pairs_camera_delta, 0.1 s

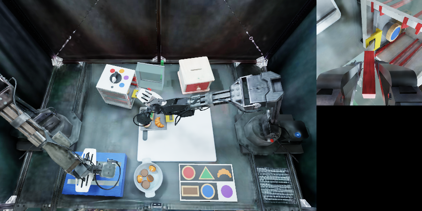R -67 -60 878, -43 -29 85, -73 -44 -52, 15. L -269 275 763, 4 45 89, 4 -89 45, 16. Camera 878, -1 -42 -91

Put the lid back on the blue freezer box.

R: position x=-2 y=-2 z=-3 rotation rx=-2.1 ry=+4.8 rz=-1.5 grip=-15 | L: position x=+4 y=+4 z=+0 rotation rx=+1.0 ry=-0.5 rz=+0.5 grip=-16
